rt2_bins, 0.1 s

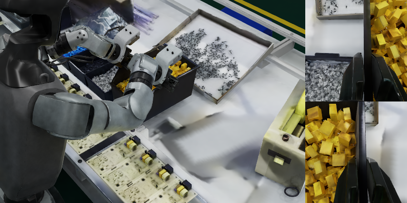R 417 16 133, 72 3 -69, 2 -100 -2, 9. L 389 163 135, 74 1 -68, 1 -100 -1, 9. Camera -210 -664 889, 47 58 -67, 78 -63 0

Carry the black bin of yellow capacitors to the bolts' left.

0 128 128 126 129 129 128 255 128 128 126 128 128 128 255
